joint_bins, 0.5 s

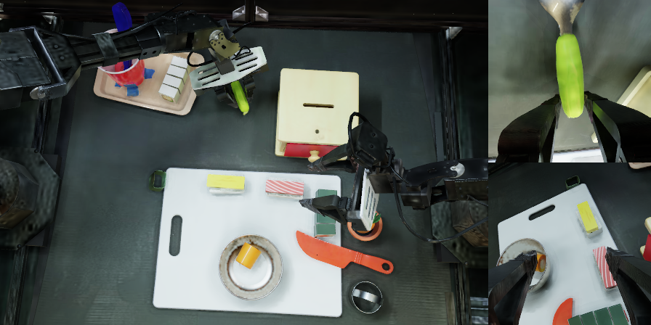R joints -1 -30 57 -62 4 87, 14 -113 192, 6 85 -52, 91 -26 -32, 62. L joints 34 34 -7 -18 55 -67, 226 11 27, -15 -26 -96, 33 -92 19, 21. Camera -143 -11 924, 25 1 -97, 4 -100 0

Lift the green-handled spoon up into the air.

107 135 121 133 103 134 251 99 54 200 145 58 162 0
